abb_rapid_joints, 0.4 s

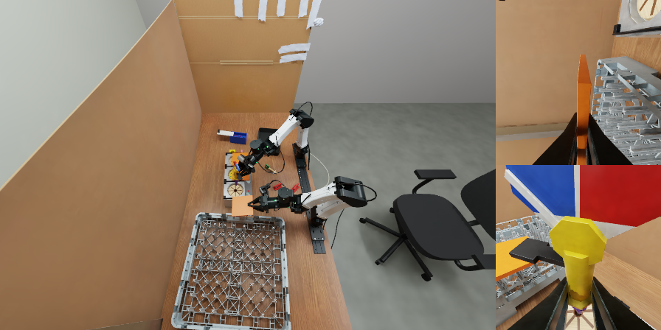R joints 32 102 62 25 -14 -4, 436 57 232, 69 69 -24, 71 -71 0, 23. L joints -10 72 17 47 -11 89, 366 217 200, 99 2 -13, -13 -1 -99, 8. Camera 379 622 1060, 0 -61 -79, -100 0 0
T_ROB_R: MoveAbsJ [31.6,101.6,62.4,24.7,-13.8,-3.8], vmax, fine, tool0;
T_ROB_R: g_MoveTo 23.3;
T_ROB_L: MoveAbsJ [-10.3,72.0,17.4,46.5,-11.2,88.7], vmax, fine, tool0;
T_ROB_L: g_MoveTo 7.9;

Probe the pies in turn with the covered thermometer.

T_ROB_R: MoveAbsJ [27.5,86.4,51.3,19.7,-10.9,-2.9], vmax, fine, tool0;
T_ROB_R: g_MoveTo 0.0;
T_ROB_L: MoveAbsJ [-22.9,79.4,20.2,49.5,-24.3,83.4], vmax, fine, tool0;
T_ROB_L: g_MoveTo 0.0;
